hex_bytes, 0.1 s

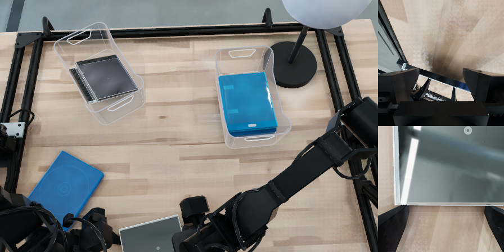R -5 796 53, -44 89 -12, -27 0 96, 71. L -161 775 28, 72 69 -12, -18 35 92, 67. Camera 808, -1 91 41, 100 1 0

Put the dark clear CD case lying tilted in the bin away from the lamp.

8008008008008008001E880E7EB7DC8E27F97F127F
